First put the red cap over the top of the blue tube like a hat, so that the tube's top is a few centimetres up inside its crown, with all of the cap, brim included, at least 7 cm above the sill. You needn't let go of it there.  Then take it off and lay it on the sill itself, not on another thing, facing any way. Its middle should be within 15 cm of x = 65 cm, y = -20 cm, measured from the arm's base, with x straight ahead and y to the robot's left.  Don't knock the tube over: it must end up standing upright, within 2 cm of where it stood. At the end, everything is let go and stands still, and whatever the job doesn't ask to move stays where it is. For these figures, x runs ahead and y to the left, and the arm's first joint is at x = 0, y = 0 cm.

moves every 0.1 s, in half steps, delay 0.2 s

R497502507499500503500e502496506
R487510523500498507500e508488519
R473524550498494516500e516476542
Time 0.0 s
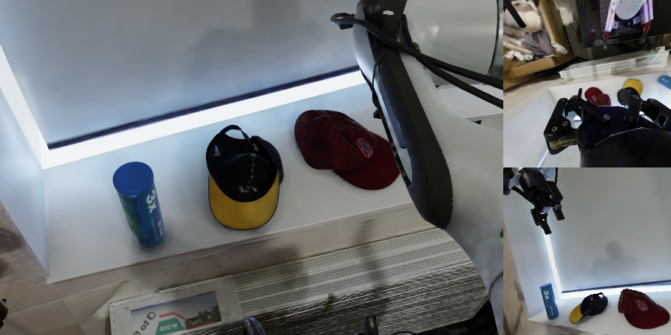C550 R568634375515598511401516496086e544586250

R456538581498492526500e525462573
R444554610496492534500e531450607
R436568637495492539500e532442640
R433582658495494542500e526440671
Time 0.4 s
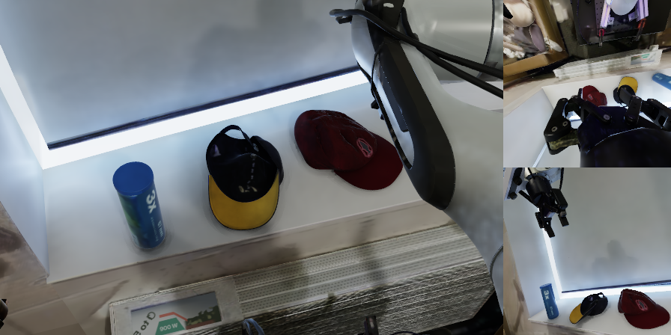C550 R563638382507599512401508494086e545583255

R434598675494500541500e515446697
R440614686493506536500e498458719
R450630691494510531500e480474731
R464646693495516521500e457494737
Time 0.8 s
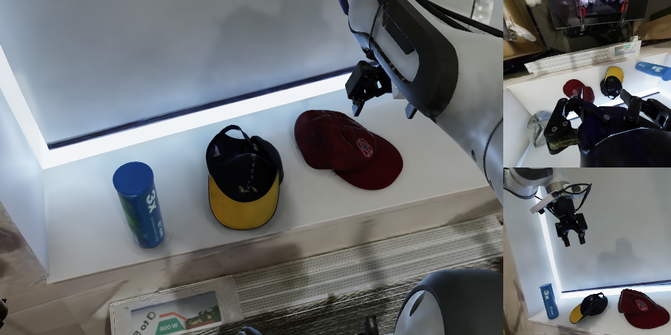C550 R552650403485598511401486493086e549576276

R482658688498520511500e436516734
R501664683502522499500e418538725
R517666672505524489500e405558709
R532656662509524482500e391574689
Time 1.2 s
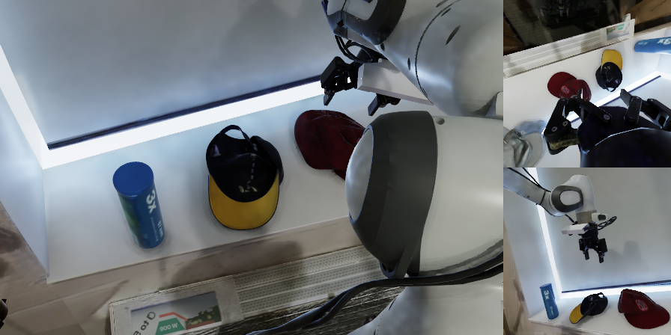C550 R545672428474596512404473502086e544575306

R544640651513520472500e379588668
R551620637515516466500e379596642
R556596622516512463500e384598617
R552572605519508463500e396596592
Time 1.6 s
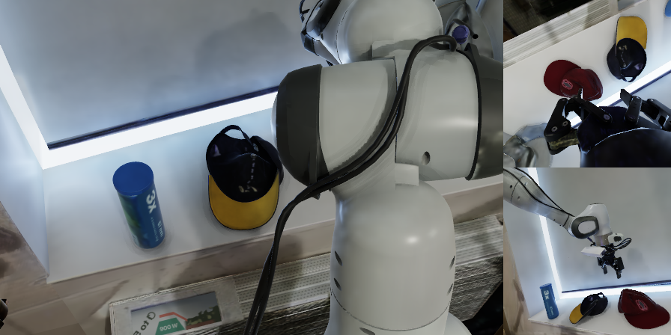C550 R547696449482597518403479514086e530583332

R546550590516506467500e410586570
R536530572514502471500e430570550
R527514551510500479500e450552534
R520504533508498487500e472532519
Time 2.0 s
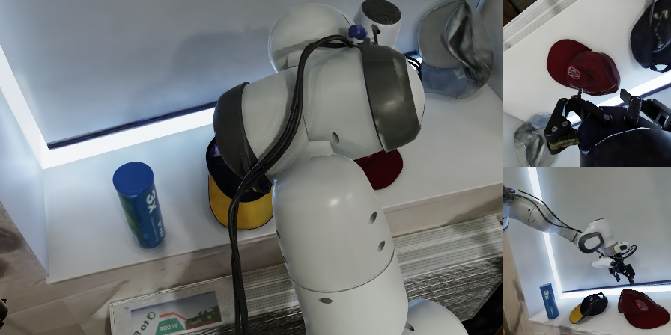C550 R553708463499596526402494519086e516595345

R513496520506498494500
R511492512
R508490509
R504490507
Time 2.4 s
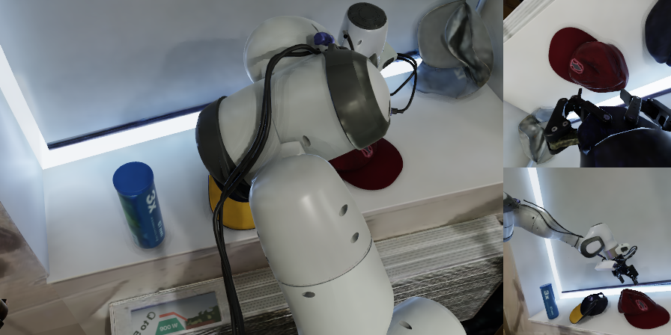C550 R555711467506596529402500520086e511601349

R503494505
R502496503
hold
hold
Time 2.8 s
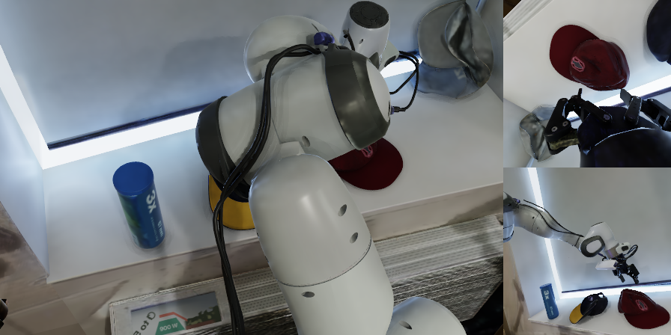C550 R556710468506595530402500519086e511601349

hold
hold
R503506527500504500500
R506510552500506500500
R509516578500510500500
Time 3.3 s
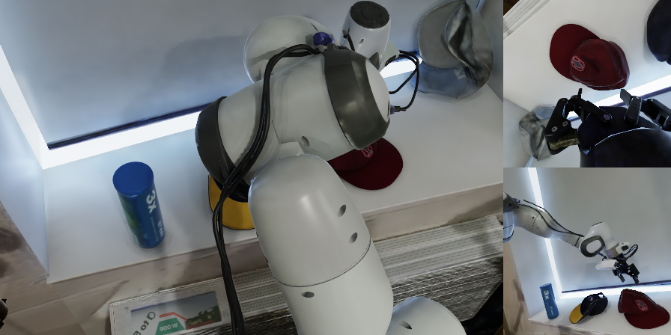C550 R556709468506595530402500519086e511601349

R512524593498514501500
R513530595497514502500
R512542596497514502500
R511552594495514503500
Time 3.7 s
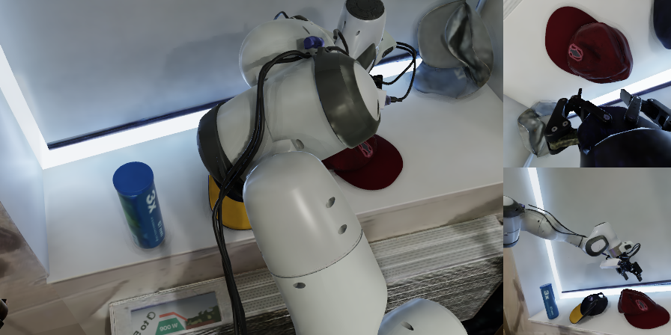C550 R557710478508595532402501522086e510607354

R509546574496512505500
R508562558498510504500
R504574545498508504500
R501588533498508504500
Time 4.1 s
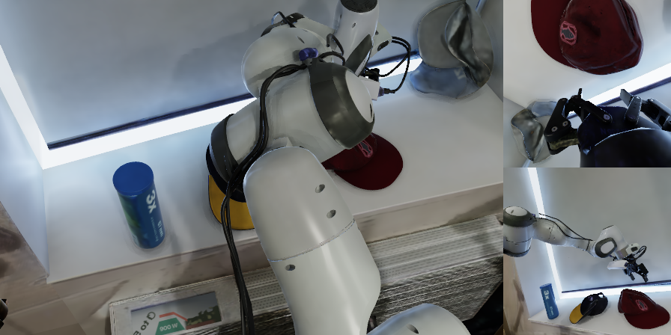C550 R558715489510595531403502526086e513619362

R502596528498506504500
R503590522501506504500
R505578518501506504500
R504552502502506503500
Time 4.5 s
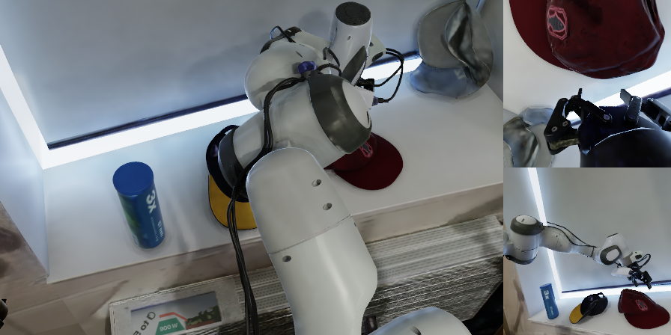C550 R558727493510595529404502527086e514628367

R501530487502506503500
R498510465502504506500
R495498443501504504500
R491492422
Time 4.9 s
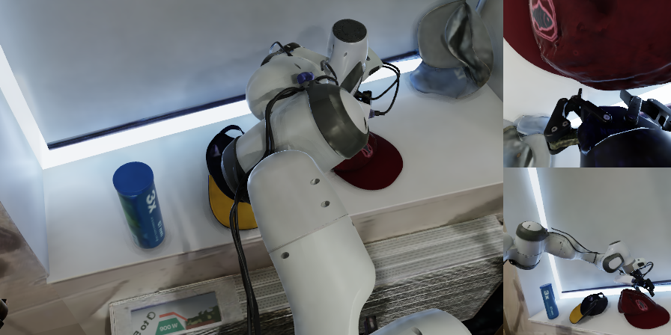C550 R559736493511595529404502528086e515633369

R485488406499502506500
R481486397497502507500
R479486391497500507500
R480486388497500507500
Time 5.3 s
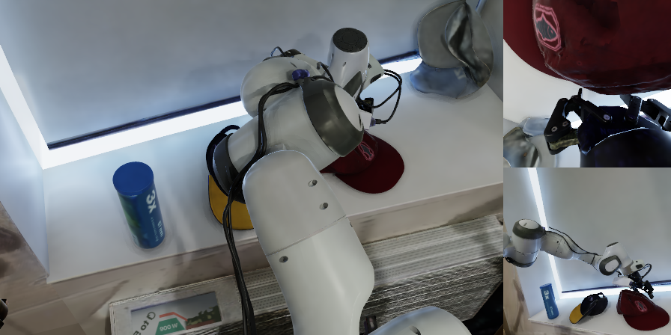C550 R559736487512594531404503529086e512629367

R480486388497500507500
R480488388497500509500
R478488389497500509500
R479488401498500508500
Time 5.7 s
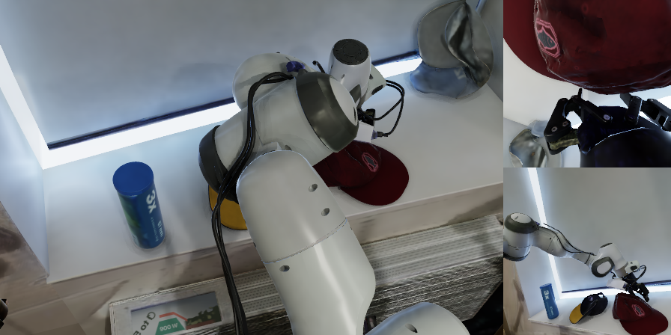C550 R559735476512594530404503529086e508621362

R478488411497500507500
R479476432497500507500
R481464450497500507500
R485432467499498506500
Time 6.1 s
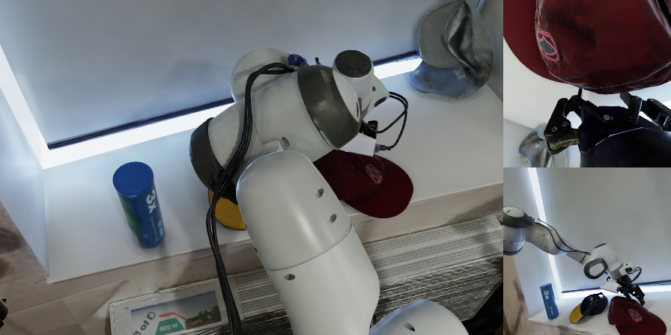C550 R558734466512595530404503529086e507614357

R490404478
R494390473498500511500
R496388462499502520500
R505410436502502532500
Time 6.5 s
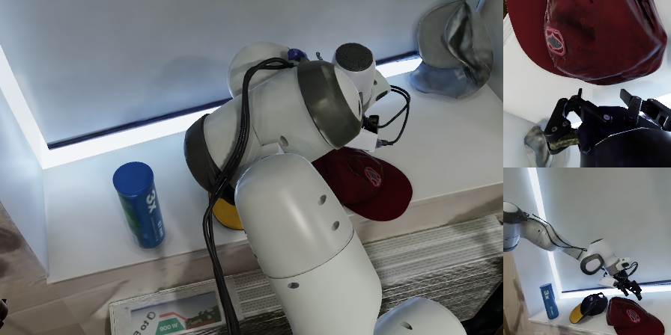C550 R557726465512594532404503528086e507608353

R514434413504502541500
R519456396508500550500
R519466388510498558500
R502474414510496547500
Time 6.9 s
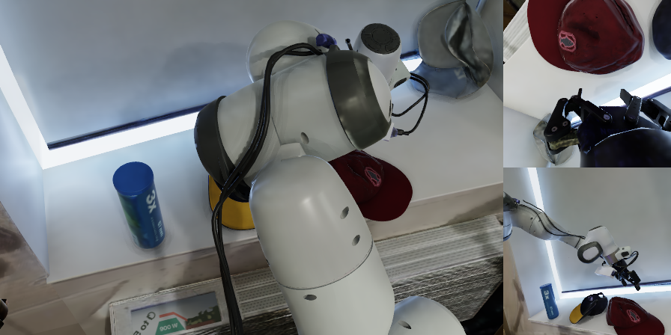C550 R561714460503594534405492531086e513598347

R499470416514496549500
R493468415516496552500
R487474431512496540500
R498470426515496543500
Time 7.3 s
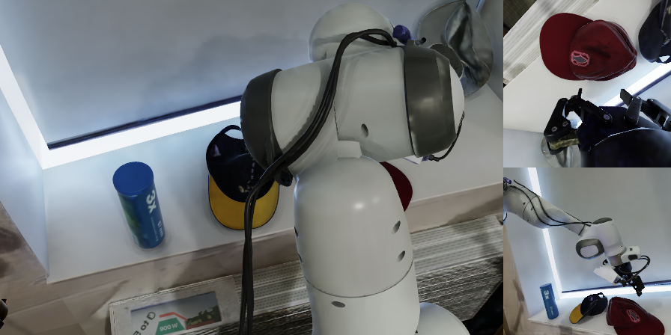C550 R567712449483591539409470530086e525589341

R500466421515498548500
R495472436514498539500
R504470427515498540500
R508466422517498546500
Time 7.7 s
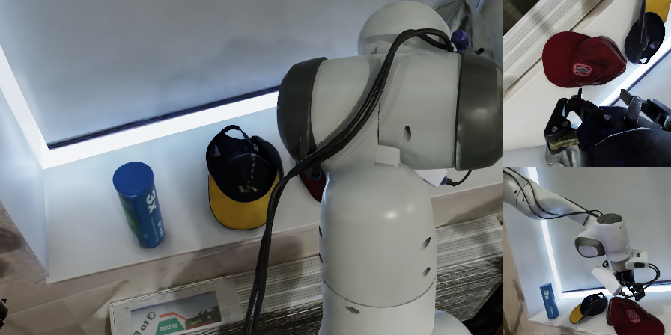C550 R570710439466583544417452528086e534585337

R501470437513500537500
R511470430515500540500
R511468423516500545500
R504472437513500537500
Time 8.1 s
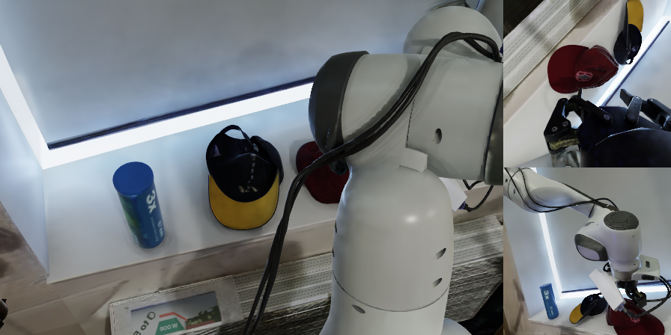C550 R574708430452573549427436525086e542583334

R514484435514502539500
R513494433515502543500
R515522432515502550500
R521548431515502555500
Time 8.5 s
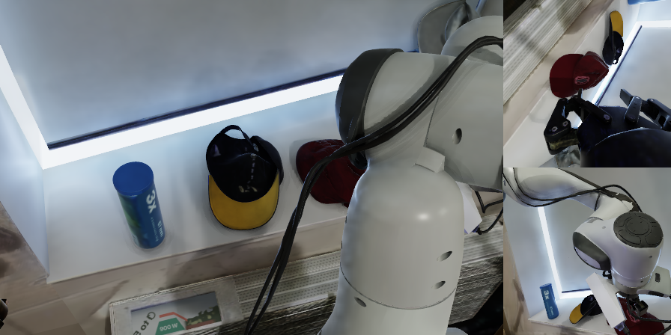C550 R577705421440559554441422519086e548584334

R521572438514500553500
R519586449513500552500
R512574468508498540500
R509566477507496536500
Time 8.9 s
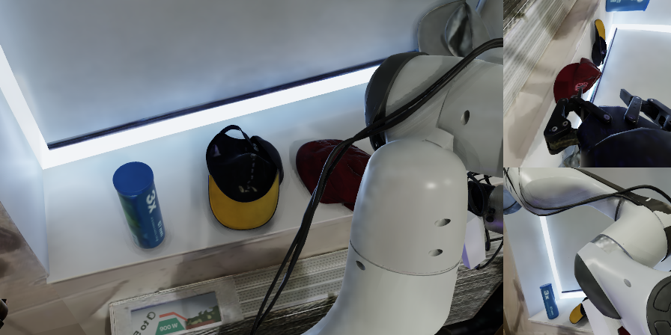C550 R581709411429536560463408512086e557593343

R506552484507494532500
R505540487507496532500
R505532487507496529500
R505520489506498523500
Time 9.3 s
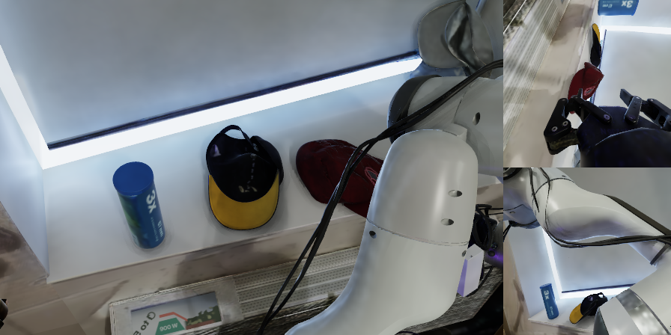C550 R583720406424522561478403508086e568607354

R503514491503498519500
R502508492502498518500
R500506493502498518500
R500506493505498518500
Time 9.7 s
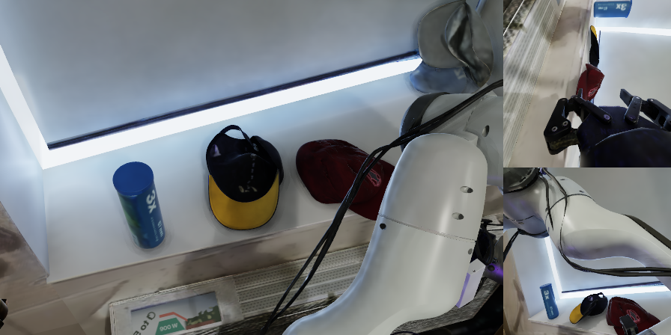C550 R584725404422514561486401505086e574616357

R500506490505498518500
R502508489503500519500
R502504492503500515500
R499498496502500513500
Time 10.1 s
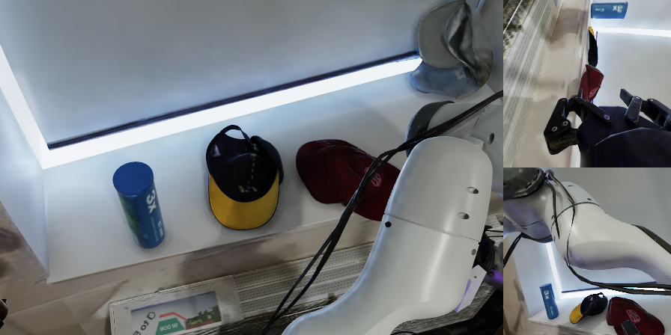C550 R584727403421509561491400503086e577621358

R498492497502498511500
R496488501501498509500
R496488501501498509500
R494488499500498510500
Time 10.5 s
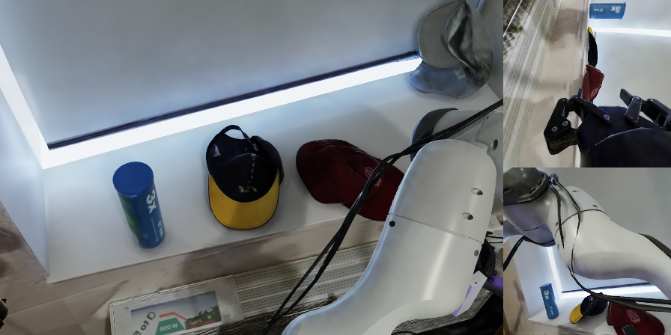C550 R585729402421506561494400502086e579624358

R498490497498500508500
R498494494497500507500
R498496494
R497496495
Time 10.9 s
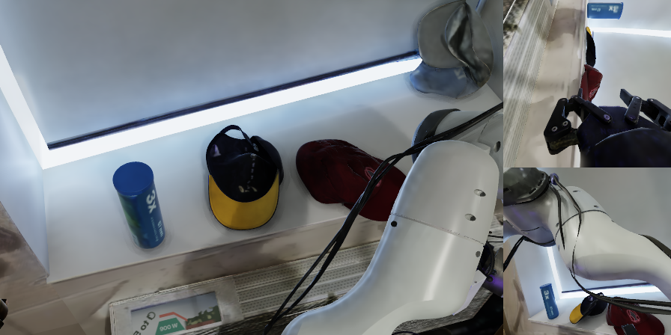C550 R585728403421504562496400501086e580624357

R495498496
R496498498
hold
hold
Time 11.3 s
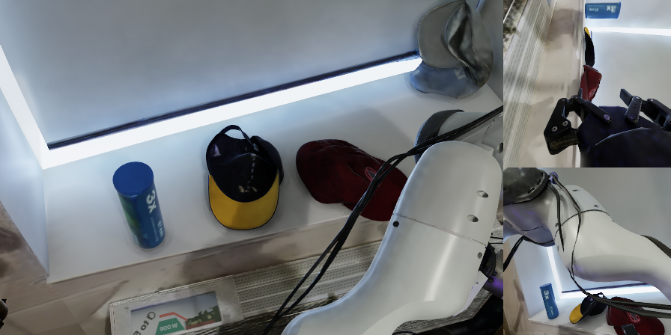C550 R585728402421503562498400502086e581624357

hold
hold
R504516509500500500489
R507534517501500502489
R509556528504500502482
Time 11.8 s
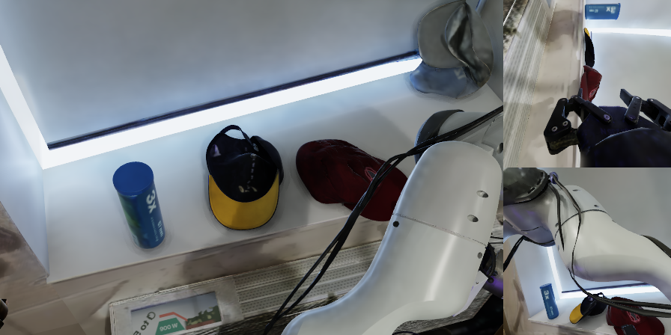C550 R584728402421503561498400502085e581624357

R510576537505500504490
R511568531503502505491
R501562533504504507491
R493550536504504507491
